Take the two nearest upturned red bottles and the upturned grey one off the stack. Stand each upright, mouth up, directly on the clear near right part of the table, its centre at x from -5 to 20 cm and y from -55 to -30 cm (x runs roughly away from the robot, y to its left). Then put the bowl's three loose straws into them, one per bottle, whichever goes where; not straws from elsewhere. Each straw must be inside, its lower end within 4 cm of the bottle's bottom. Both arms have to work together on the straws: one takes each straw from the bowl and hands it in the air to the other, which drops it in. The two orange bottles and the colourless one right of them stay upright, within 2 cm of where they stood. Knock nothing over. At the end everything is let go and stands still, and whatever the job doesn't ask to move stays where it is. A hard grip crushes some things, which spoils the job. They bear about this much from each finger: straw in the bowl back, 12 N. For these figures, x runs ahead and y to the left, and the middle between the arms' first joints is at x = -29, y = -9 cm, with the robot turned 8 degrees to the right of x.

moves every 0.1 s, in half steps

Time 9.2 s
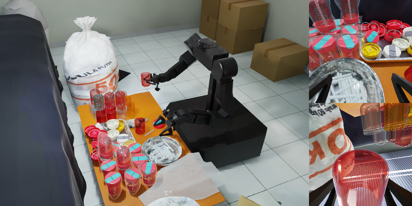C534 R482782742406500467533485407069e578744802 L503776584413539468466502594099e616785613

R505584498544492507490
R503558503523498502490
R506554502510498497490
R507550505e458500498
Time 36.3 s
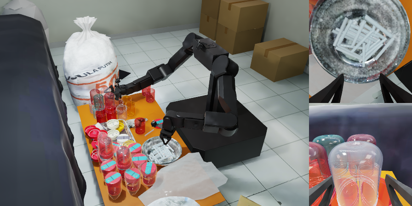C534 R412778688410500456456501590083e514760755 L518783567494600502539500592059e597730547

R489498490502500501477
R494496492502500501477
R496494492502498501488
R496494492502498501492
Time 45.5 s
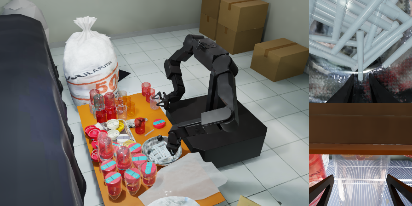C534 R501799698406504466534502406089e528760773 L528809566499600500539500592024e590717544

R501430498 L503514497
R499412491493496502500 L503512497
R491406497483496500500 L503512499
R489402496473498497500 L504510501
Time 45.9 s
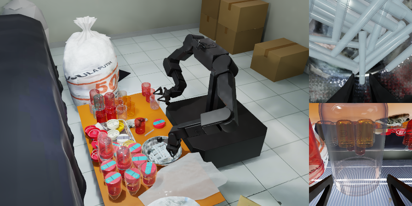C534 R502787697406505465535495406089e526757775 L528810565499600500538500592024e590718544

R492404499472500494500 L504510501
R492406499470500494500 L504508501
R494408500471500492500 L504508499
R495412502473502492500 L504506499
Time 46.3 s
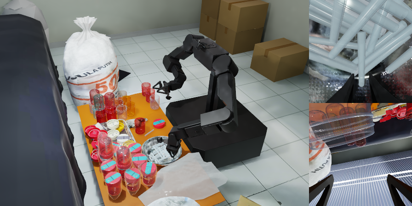C534 R501771696406504465533476409089e527754779 L528811565499600500538500592024e589719544

R499440504482500498500 L504506499
R501472504448500484500 L502504501
R502494507412502467500 L504504501
R495500526407510463500
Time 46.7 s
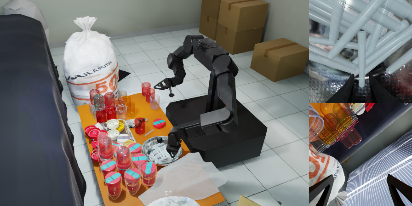C534 R503765694408504462524428435089e536753786 L528812565499600500538501592024e589719544

R486502522408510465500
R484502520410510468500
R490510516410508466500
R494512511409506463500 L502502501500500500484
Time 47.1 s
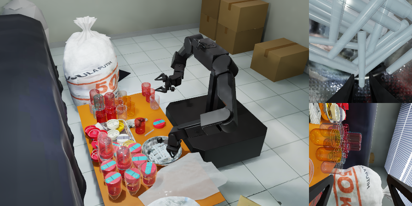C534 R501764697407503464496400502089e547753792 L528812565499600500539501592020e589719544

R495512507407506463500 L502502501500500500484
R497508503405506464500e556542480 L502500501500500500493
R499510502406506465500e552542474
R501506503447504481500 L503494503
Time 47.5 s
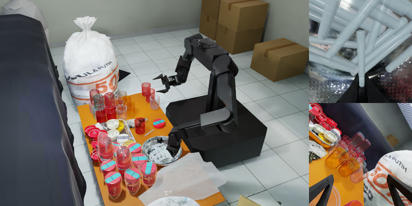C534 R500765698406504466473429565089e556759789 L528812565499600499539501592008e589719544

R501502496492500499500 L502488505
L503474503
L499462502
L496454494
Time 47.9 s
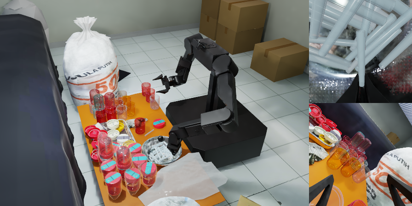C534 R500765697406504466473430566089e557760788 L530810568502600500540499592008e590719544

R500496500 L492454487
L486452485500498506500
L481454487500498506500
L480456484497498508500
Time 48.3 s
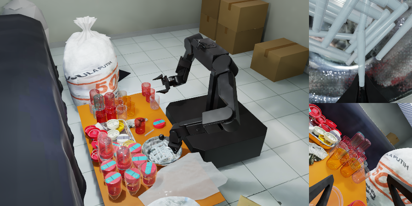C534 R500765697406503466474430566089e557760788 L531807568503600500540498592008e592716543

L481458487499498508500
L484456486499498508500
L483456483497498508500
L482462485497498508500
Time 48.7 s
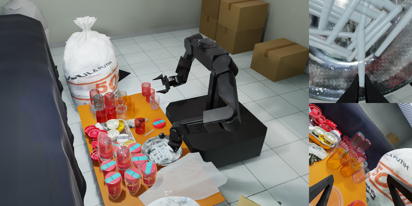C534 R501765697406503466474430566089e557760788 L531804567502600500540499591008e592715543

L481468489500498506500
L483472488498498506500
L480472484497496508500
L482474485497496508500
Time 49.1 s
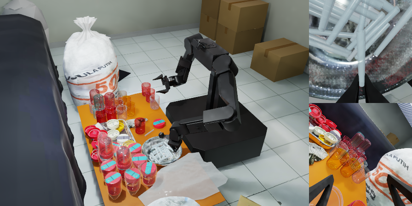C534 R501765697406503466474430566089e557760788 L531803568502600501540498592008e592715543

L482474485497498508500
L489480490
L496490494
L498496499
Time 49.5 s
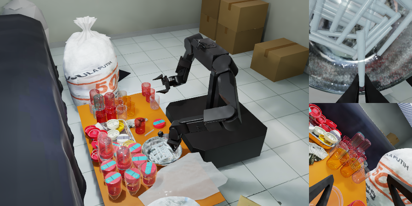C534 R501765697406503466474430566089e557760788 L529801566500600500539500592008e593713542

hold
L499498497
L499498497
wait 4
R502496488495494490460 L493482519506502508500
R504494476490488480460 L489466536510504519500
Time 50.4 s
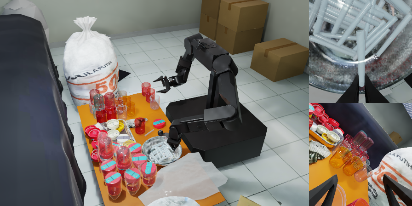C534 R501768696407509464468431565066e556760788 L528798568495600502540500592008e594713542

R503478467487484478460 L487456548515506522500
R500464464483482481473 L492458552516506521500
R502468465484482479489 L491462554513506522500
R504470465486484480500 L494466557514506520500
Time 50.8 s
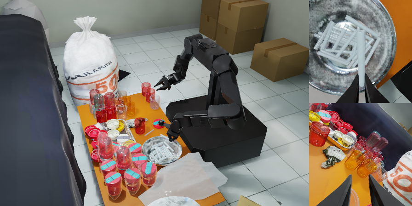C534 R502766690415522452449444565028e549758788 L524788576478597511543499591008e599710541

R504468465484484479500 L495472562514508520500
R502470465484484479500 L496480564515506518500
R501470467485484482500 L500488566514506515500
R504470465486484480500 L499492568515508518500
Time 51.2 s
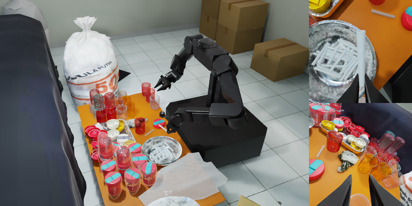C534 R503765684426531441433460563028e543756787 L520782588463590521546498589008e601710541

R506470466486484480500 L497494569515508518500
R504470465484484479500 L499500570513506517500
R503470467486484480500 L495500575515508518500e497542509
R501470468485484482500 L493502585517510517500e492550512
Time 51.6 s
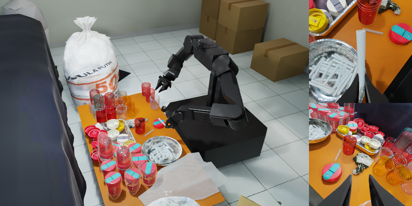C534 R505764677440539430420479557028e537754786 L517779597450582528548499588008e601714542

R499468468485484482500 L489504590519510519500
R496470469487486483500 L491504586517510519500
R496468469487486483500 L492504582517508519500
R499470468485486482500 L491506584517508519500
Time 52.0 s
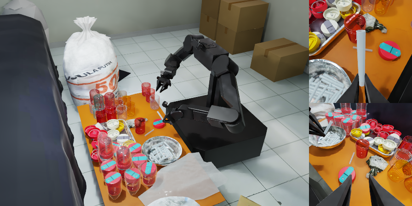C534 R507761671456542421412498548028e532753784 L513777610438569538552500585008e598721544

R497470467485486482500e485506484 L493506585517508517500
R495476466486486480500 L493506585519508517500
R491478465486488480500 L496506583517510517500
R491478465486488480500 L496508583515508516500
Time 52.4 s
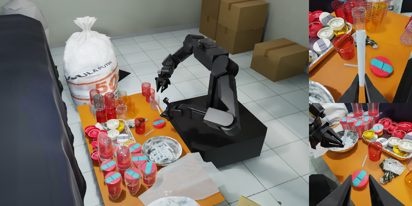C534 R508759665473542413408516537028e529752782 L509775623429554546555501583008e595729547

R489482477491494490500 L501510558512506508500
R490484480493494491500 L505512557513508505500
R499484474490490486500 L499510551512504508500e494546523
R492478474490492488500 L499516557510504508500e490554528
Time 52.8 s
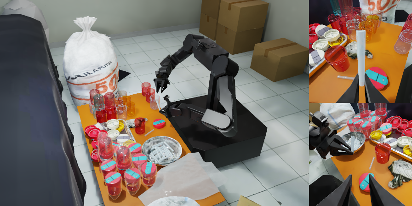C534 R508758662482540410408526530028e527753780 L508774632427545552558501581008e592735549

R493484483492496493500 L502516541509502503500
R492490482 L498514525506502502500
R494496476 L496514522505502504500
R495494473 L496516528506502502500
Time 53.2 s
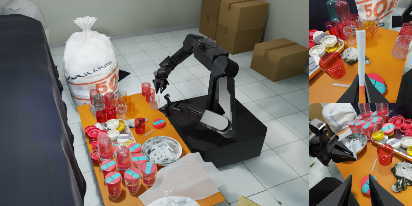C534 R507757659483539409409529529028e526754778 L507773635425539554559502581008e591738551

R496494475 L502518530506502500500
R497496478 L501516528506502502500
R497496478 L503518527506502500500
R497496478 L501520528506502500500
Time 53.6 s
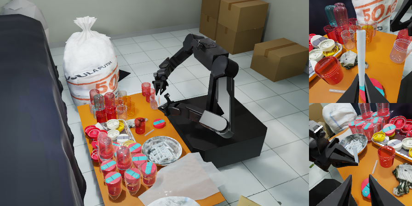C534 R506758656483538409409529529028e525756775 L506773638425534556560502580008e590741553

R496496482e499516478 L504520525
R498494487e502514484 L504520518
R499490491 L505520515
R498490495 L505520515
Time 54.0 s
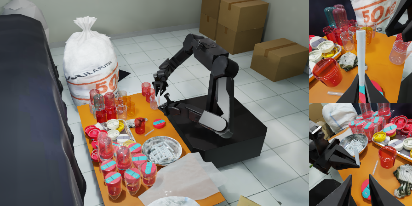C534 R506759655484539409409529528028e525758773 L506773639424533556560502580008e590742554

R499492496 L505520515
R499492496 L505518515
R499494496 L505514510
R501494496 L503508503
